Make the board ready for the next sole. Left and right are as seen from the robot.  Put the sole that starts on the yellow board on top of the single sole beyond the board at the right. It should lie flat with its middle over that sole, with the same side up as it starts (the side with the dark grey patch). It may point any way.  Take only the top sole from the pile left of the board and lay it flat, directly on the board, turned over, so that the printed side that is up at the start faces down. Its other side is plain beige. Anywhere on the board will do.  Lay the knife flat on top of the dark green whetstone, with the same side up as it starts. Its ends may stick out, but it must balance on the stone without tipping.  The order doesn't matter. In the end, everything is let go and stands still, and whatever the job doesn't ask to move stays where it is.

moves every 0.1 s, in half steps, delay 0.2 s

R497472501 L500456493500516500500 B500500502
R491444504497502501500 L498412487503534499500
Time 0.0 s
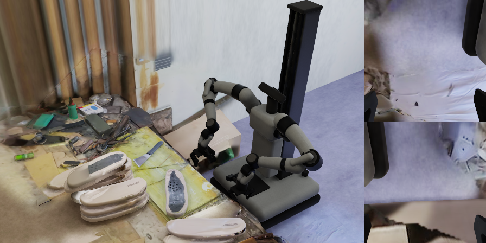C534 R528897725501600499416500446089e544809800 L575896649499600501585500553089e649808630

R488426504 L496384469499538502500
R486426508499504502500e527438510 L496384469498538503500
R490428505498504499500e529438506 L500388477499538502500e544428543
R482424503 L501390479500538500500e536438541
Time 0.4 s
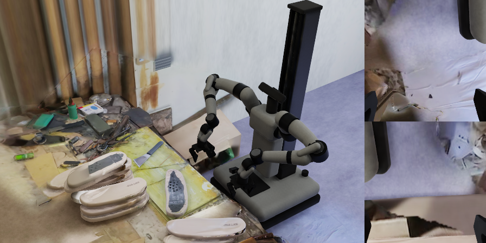C534 R527887725502600498416501446089e546803802 L574880646500600503594499533089e656798634

R481424505498504503500 L497386470499536502500
R489428507 L496384476499538502500
R492428505498502499500 L502392478500538500500
R491428504497502498500e538456507 L499394478502538501500
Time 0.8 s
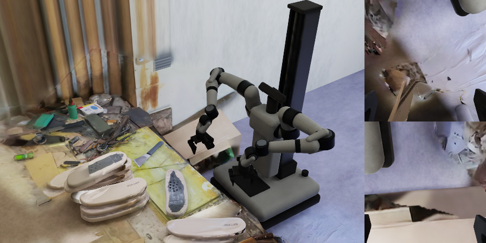C534 R525873726502600497415500448089e552793804 L574857642501600504600499504089e662787640

R490428505497504501500e540456504 L499394478503536499500
R485422505498504503500 L498394480501538498500
R488422500 L495394485502540501500
R488428504497504501500 L496396488502540501500
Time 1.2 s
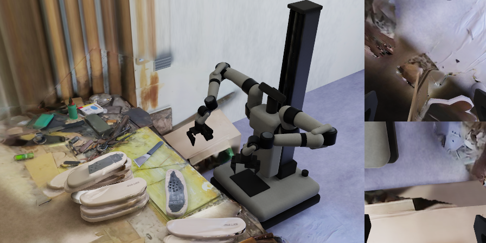C534 R524859727504600496414501449089e559786805 L575835636503600505597498477089e663783643

R489430507497506501500 L495388485499540502500
R490428505 L492362483495548504500e353354677
R490428505498502499500 L488332474481550512500e341350682
R495484504e512470496 L493382465473520509500e385382652
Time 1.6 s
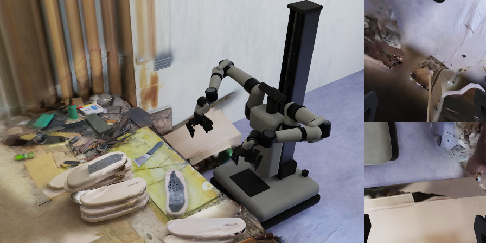C534 R523844727503600494413500450089e562782806 L575823635507599514589500455089e655775649

R498480503e512456496 L491340443464524516500e411396619
R499474497 L484354462470522519500e447422575
R490438494497500505500 L480372487475526518500
R492456498 L494446506496520500500
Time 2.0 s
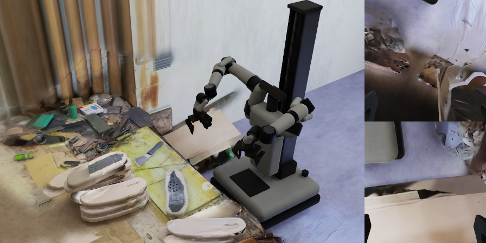C534 R522841729506600495412503452089e565777806 L575808630506599509581500442089e639759664

R494474499 L502478497505508491500
R494456499496502502500 L502454489500514500500
R497466501 L499452494500516500500
R496476500 L498464496505508496500
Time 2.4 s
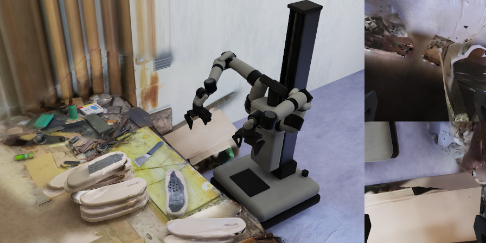C534 R521833728504600493412500452089e564768806 L574797629504600503573499432089e636749667

R494460501 L501448491498514503500
R499464502 L504456490499514502500
R496474500e495438492 L507470493509508494500
R493458500497502501500e501434494 L507454493500506500500
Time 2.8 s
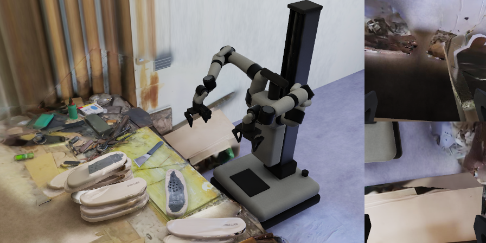C534 R521829728505600492412501453089e563759806 L572788628503600501566499425089e635741663

R494458499 L504460498501508498500
R488460493497498505500 L500470500509508494500
R492456498 L503452495502508501500
R497466501 L505462496502508497500
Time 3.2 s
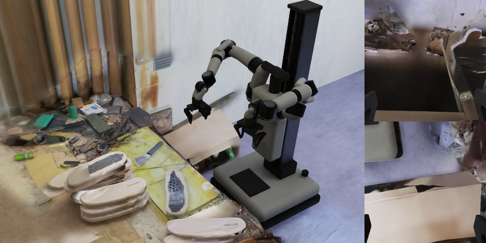C534 R520824729505600492411500454089e563750805 L573781626503600501563498422089e637733659

R493476500 L506472494507508493500
R491460499499502502500 L505456496502504497500
R494464501 L507464497506506494500
R490448501 L507448493500502500500
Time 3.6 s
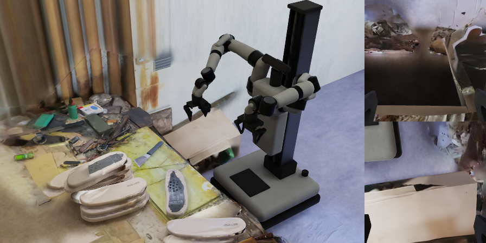C534 R520819729505599491412501453089e561741804 L573776626504600502560499420089e637725655

R493460500 L505458496505506496500
R492448502497502501500 L508450495501502498500
R494462501 L505464496506504494500
R492448502 L507446493505504496500
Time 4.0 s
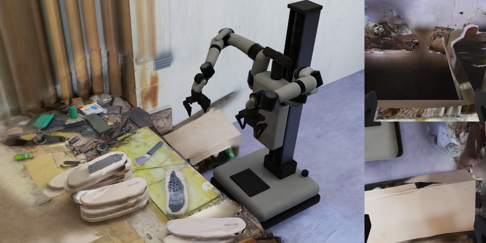C534 R519812729505599491411500454089e560732804 L574768624505600502558499419089e638717653

R491434504497502501500 L509436494500500500500
R492448502 L507448493502502497500
R491444504 L507448493501500498500
R492460502 L505458496505504496500
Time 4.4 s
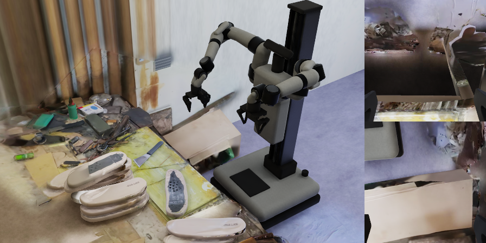C534 R518804729505599490411500454089e559723804 L575760623505600503559499419089e639708652

R492448502498504499500 L506448494505504496500
R491432504 L508438495500500500500
R493448503 L507448493502504497500
R493444503497502501500 L507444493500502500500
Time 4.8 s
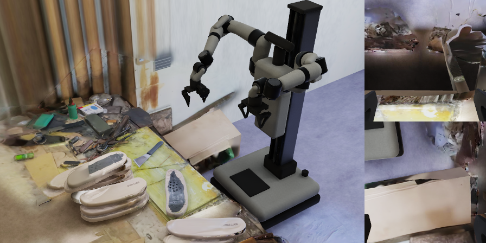C534 R517796729505599489410500456089e559713804 L575751622505600504559500419089e639699650

R494460501 L504458498505504496500
R492448502 L508450495501500498500
R493462503 L507464497503504495500
R493448503498502499500 L506448494
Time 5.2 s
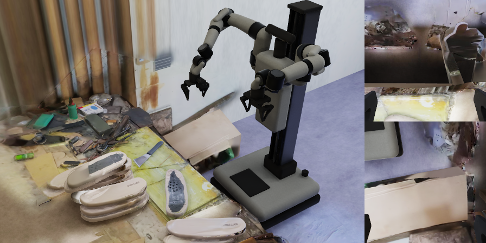C534 R516788729505599488410499456089e558704804 L576742620505600503559499419089e640690649

R492434505 L506434494499500502500
R494448501 L507450493504502498500
R493446503498504499500 L509446494501500498500
R493460503 L507462497505504496500
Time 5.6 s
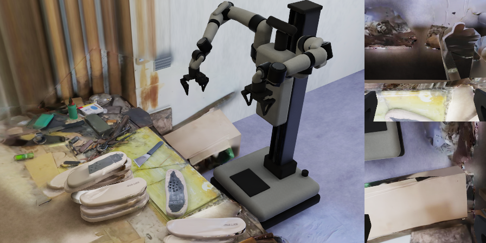C534 R515779730506599487410500457089e557695804 L577733619505600503559499419089e641681648

R492450502 L506448494502504497500
R494460501 L505464496
R497476501 L506480499
R498490499e503492499 L503494502e502494501
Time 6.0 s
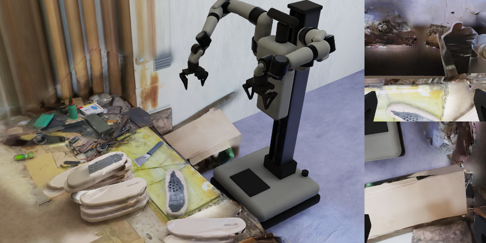C534 R514772731506599486409500459089e557686804 L577726618505600503558499419089e641673647

Re504504500 Le501504506
Re504508500 Le501508506
Re504508500 L503502502e503508507
Re506508501 L503502502e503508507
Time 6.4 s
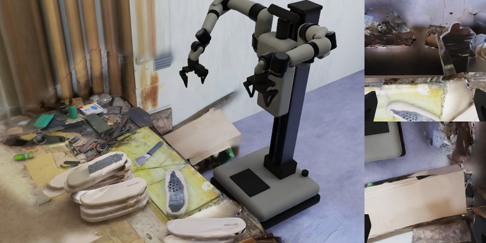C534 R515769731506599486409500459089e556682803 L578723617506600503558499418089e641670646

Re506506501 Le501508506
Re506508501 Le501508506
R494498499e506508501 Le503508507
R496500500e506508501 Le501508506
Re507506500 Le501508506
Re507506500 Le500508507
R497500498e506508501 Le500508507
R495496497e506508501 Le500508507
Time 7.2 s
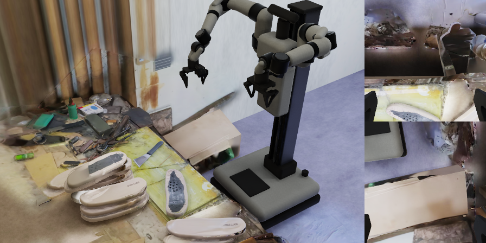C534 R515770731507599487409501459089e556682803 L578724618506600503558499418089e641670646

R495498497e506508501 Le500508507
R496498500 B505502500
R496496500 B509504500
R494496499 B514505500
R494498499 B517507500
R496498500 B518507500
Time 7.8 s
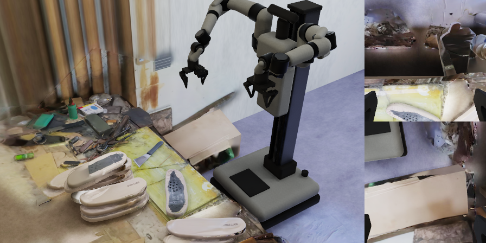C534 R514770730507599487409501459089e555682803 L578724617506600503558499418089e641670645

R497496498 B518508500
R497496498 B518508500
R496498500 B518508500
R496498500 B518508500
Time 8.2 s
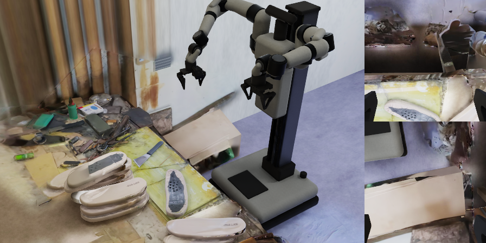C534 R511770727507599487409501459089e552682799 L575724613506600503558499418089e638670641

R496498500 B518507500
R496498500 B518507500
R496498500 B518507500
R497496498 B518508500
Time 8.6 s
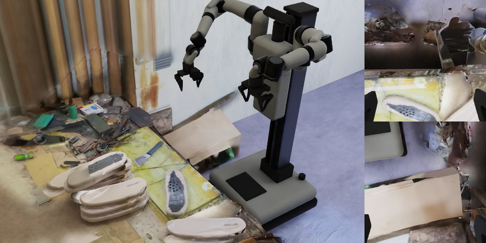C534 R508770723507599487409501459089e549682795 L571724609506600503558499418089e635670637

B518508500
B518508500
B519508500
B519508500
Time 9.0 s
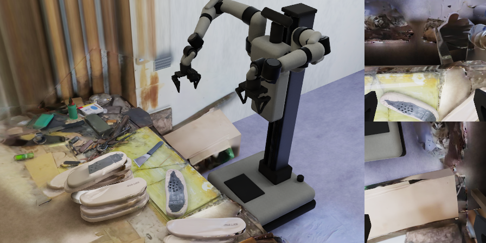C534 R505770718506599486409500459089e546682791 L568724605506600503558499418089e632670633

B519508500
B518508500
B518508500
B518508500
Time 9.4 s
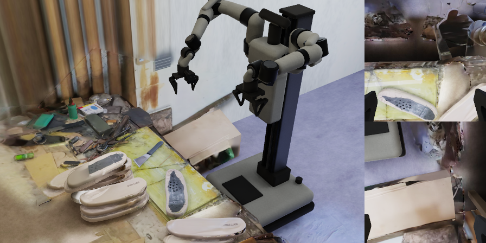C534 R501770714506599486409500459089e543682787 L565724601506600503558499418089e628670629

B518507500
B518507500
B518507500
B518508500
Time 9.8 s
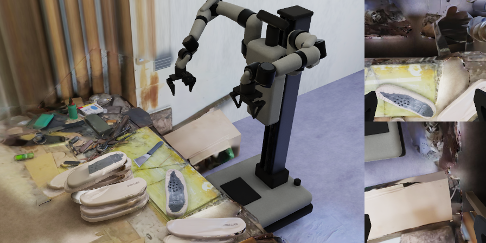C534 R498770710506599486409500459089e540682783 L562724597506600503558499418089e625670625

B518508500
B518508500
B519508500
B519508500
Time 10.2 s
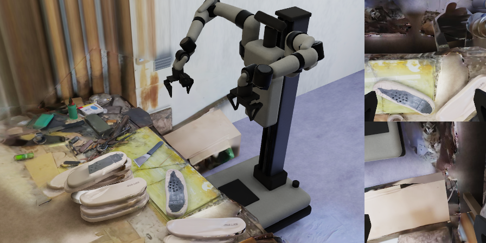C534 R495770706506599486409500459089e537682779 L559724593506600503558499418089e622670621

B519508500
B518508500
B518508500
B518508500
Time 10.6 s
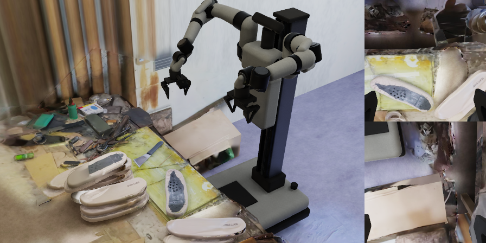C534 R492770702506599486409500459089e533682775 L556724589506600503558499418089e619670617

B518507500
B518507500
B518507500
B518508500
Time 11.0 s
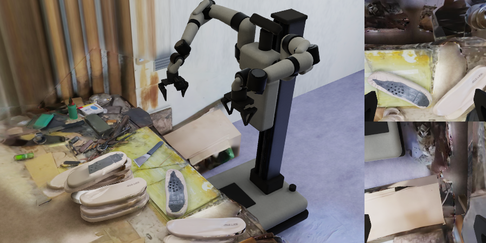C534 R489770698506599486409500459089e530682771 L553724585506600503558499418089e616670613

B518508500
B518508500
B518508500
B518508500
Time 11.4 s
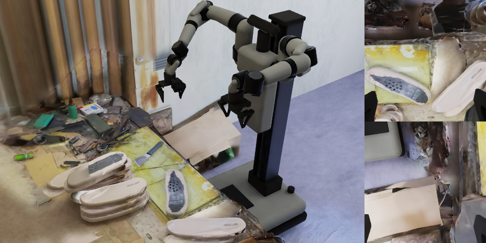C534 R486770694506599486409500459089e527682767 L549724581506600503558499418089e613670609

B518508500
B519508500
B519508500
B519507500
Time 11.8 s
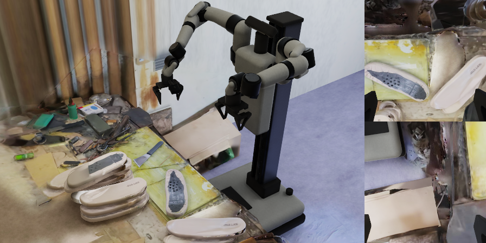C534 R482770690506599486409500459089e524682763 L546724577506600503558499418089e610670605

B518507500
B518507500
B518508500
B518508500
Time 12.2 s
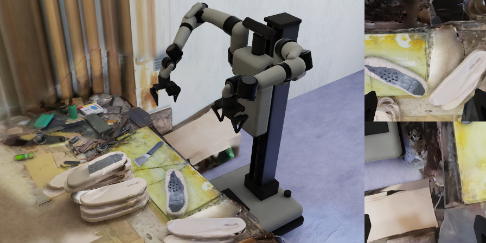C534 R479770686506599486409500459089e521682759 L543724573506600503558499418089e606670601

B518508500
B518508500
B518508500
B518508500
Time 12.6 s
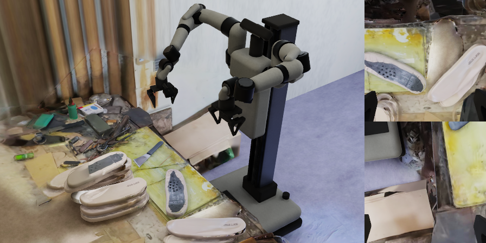C534 R476770682506599486409500459089e518682755 L540724569506600503558499418089e603670597

B518508500
B518508500
B518507500
B518507500
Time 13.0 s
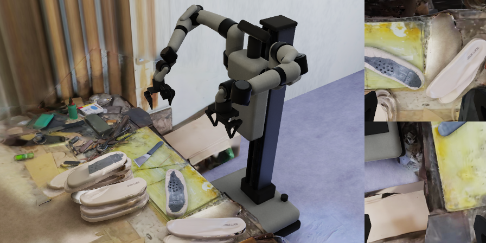C534 R473770679506599486409500459089e515682751 L537724566506600503558499418089e600670594

B518507500
B518508500
B519508500
B519508500
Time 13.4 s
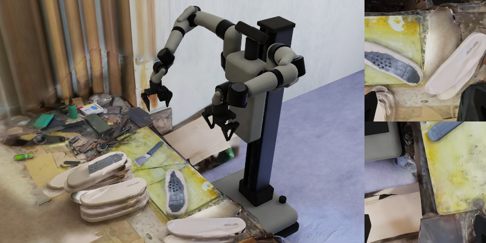C534 R470770674506599486409500459089e511682747 L534724561506600503558499418089e597670589

B519508500
B518508500
B518508500
B518508500
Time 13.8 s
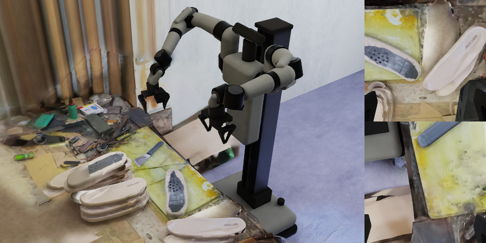C534 R467770670506599486409500459089e508682743 L530724557506600503558499418089e594670585

B518508500
B518508500
B518507500
B518507500
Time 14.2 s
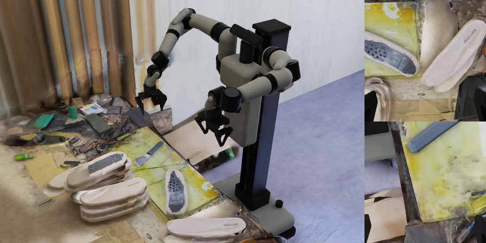C534 R464770666506599486409500459089e505682739 L527724553506600503558499418089e591670581

B518507500
B518508500
B518508500
B518508500
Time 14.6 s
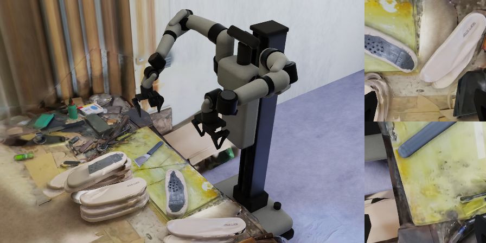C534 R460770662506599486409500459089e502682735 L524724549506600503558499418089e587670577

B518508500
B518508500
B519508500
B519508500
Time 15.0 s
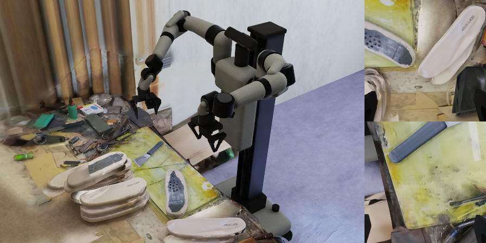C534 R457770658506599486409500459089e499682731 L521724545506600503558499418089e584670573

B519508500
B518507500
B513506500
B509504500
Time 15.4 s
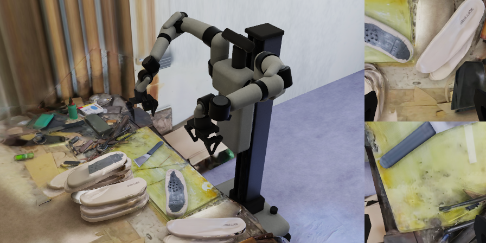C534 R454770654506599486409500459089e496682727 L518724541506600503558499418089e581670569

B505502500
hold
hold
hold
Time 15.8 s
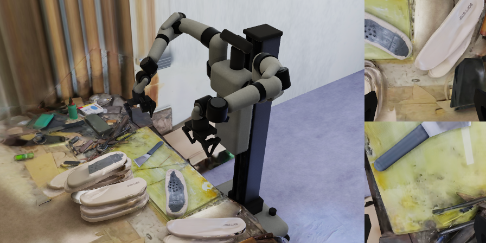C534 R452770652506599486409500459089e494682725 L516724539506600503558499418089e579670567

hold
R503502499499484502464
R505502496500468504464
R510504499501464503478
R512506503502464504500
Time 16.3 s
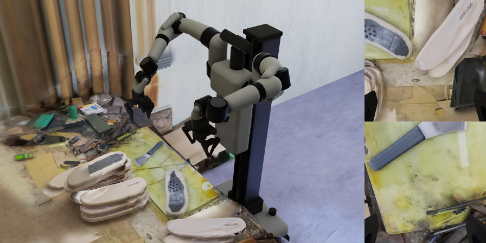C534 R451770651504599486413496452065e494682725 L516724539506600503558499418089e579670567

R511504502501464506500
R512504500502464504500
R512504500502462504500
R511504502502462504500
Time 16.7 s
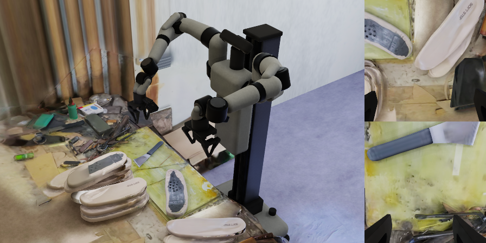C534 R453771649503599487429493430052e495682726 L516724539506600503558499418089e579670567

R509504505504464505500
R506506506504466505500
R507506504504464505500
R507508504504464505500
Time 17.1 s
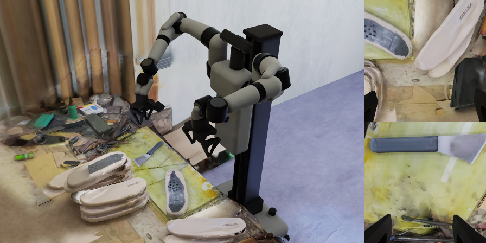C534 R455771648502599487452490413052e495683726 L516724539506600503558499418089e579670567

R508508502501464506500
R510508499501464506500
R509508496501462506500
R509510494501462506500
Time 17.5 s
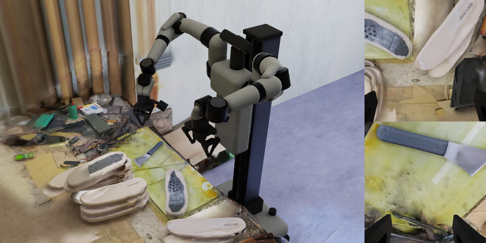C534 R456772648500599489476489403052e495683726 L516724539506600503558499418089e579670567

R509510494501462506500
R509510494501462506500
R509512494500462504500
R507512493500464504500
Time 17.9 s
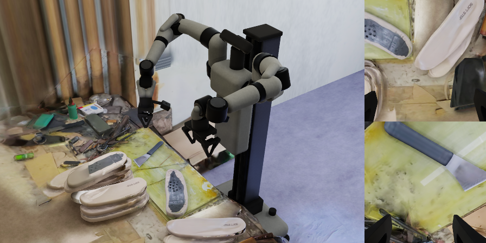C534 R459774648498599490504490401052e493684724 L516724539506600503558499418089e579670567

R507512493500464507500
R508514491500462507500
R512516491501462506500
R511516490501462506500
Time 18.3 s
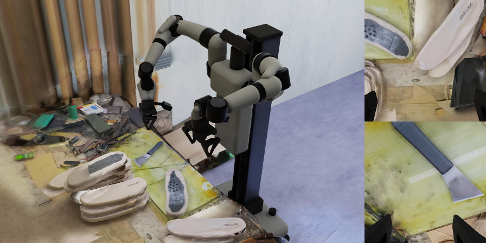C534 R460777647496599489531491405052e491685722 L516724539506600503558499418089e579670567

R511518490500462504500
R510520492500462504500
R511522493501462506500
R511520490501462506500
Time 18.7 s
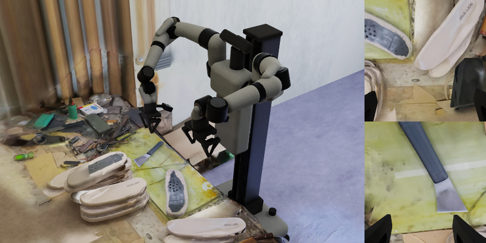C534 R462781645495599488556493417052e488686720 L516724539506600503558499418089e579670567

R509512494501478503500
R509510494501480503500
R508512495500476504500
R511512493501476503500
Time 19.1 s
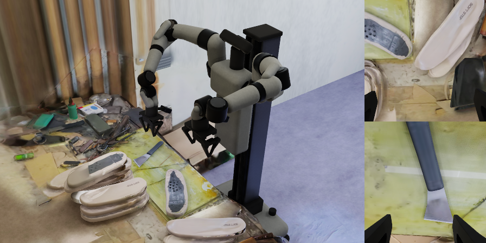C534 R463784644493599487572496431052e485689718 L516724539506600503558499418089e579670567

R509508496500486500500
R509506496500488500500e493512500
R508506498502486501500
R510510499502484501500
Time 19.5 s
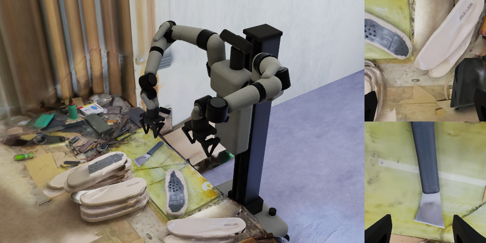C534 R464786643492599486580498441052e484690717 L516724539506600503558499418089e579670567

R507510500502484501500
R508510498502484501500
R508506498500490500500
R507502500
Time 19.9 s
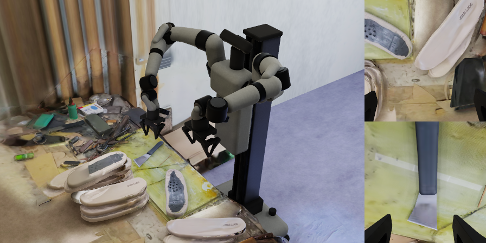C534 R464788643492599486586500449052e483692717 L516724539506600503558499418089e579670567

hold
hold
hold
R500528496
